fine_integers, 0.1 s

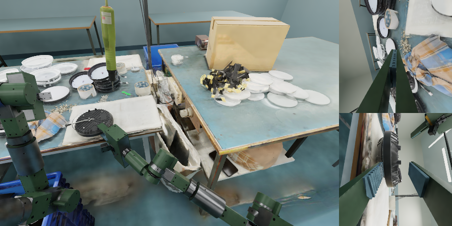R 578 263 61, 67 75 1, -1 -1 100, 44. L 657 496 156, 77 27 -57, -54 -19 -82, 0. Base. Head 0 40. Camera 135 1 522, 77 0 -64, 1 -100 0
57756,26333,6079,6821,17854,18071,4397,65691,49583,15616,-18506,13069,-6825,0,0,0,0,-1,6998

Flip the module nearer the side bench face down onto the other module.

56980,25522,6396,6735,17861,18043,4343,65688,49598,15621,-18506,13064,-6824,0,-1,0,-4,1,6990
